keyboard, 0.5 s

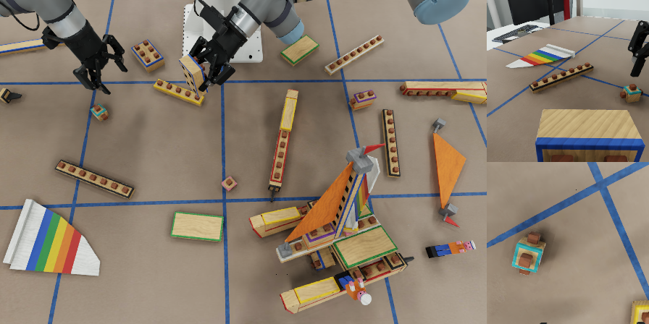R -319 716 557, 29 95 -12, 42 -2 91, 82. L -98 685 544, -64 56 -53, -60 7 80, 64. Camera 816, 4 91 41, 100 -5 0

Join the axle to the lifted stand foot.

R> a23 f6 s10 k14 q43 j7 x1 L> x40
